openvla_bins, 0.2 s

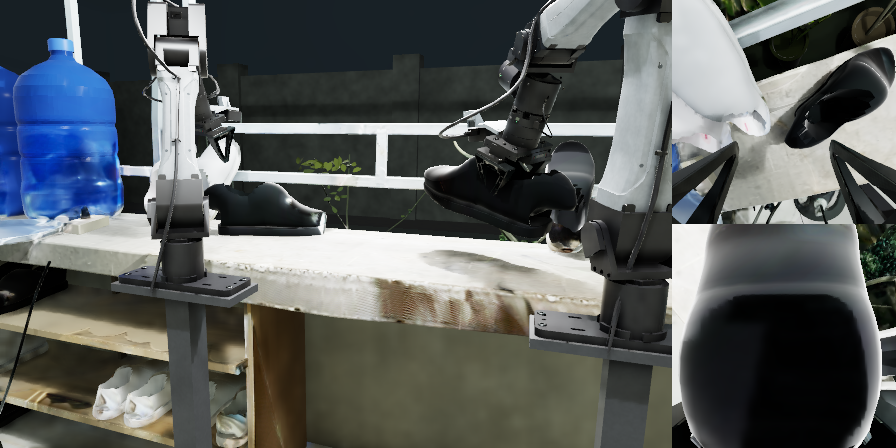R 285 -62 877, -14 83 54, 80 -22 56, 73. L -293 -164 1197, 16 86 49, 79 19 -58, 98. Camera 241, 0 -98 -18

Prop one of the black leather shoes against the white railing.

124 126 144 145 165 141 85 145 139 123 116 168 145 255
